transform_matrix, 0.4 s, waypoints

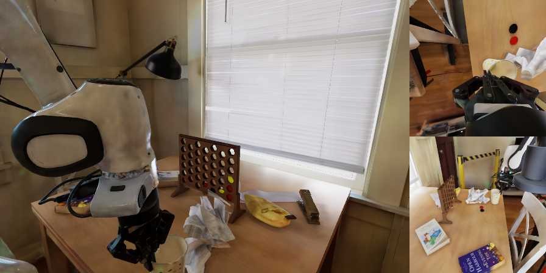R 373 -163 102, 12 0 -99, 99 -1 12, 6. Camera 181 -494 446, 70 67 -24, 70 -72 1
matrix: 0.006 0.993 0.118 0.373 1.000 -0.005 -0.004 -0.163 -0.003 0.118 -0.993 0.102; gripper: 0.006

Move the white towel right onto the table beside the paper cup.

matrix: 0.010 0.993 0.116 0.375 1.000 -0.010 0.001 -0.178 0.002 0.116 -0.993 0.107; gripper: 0.000
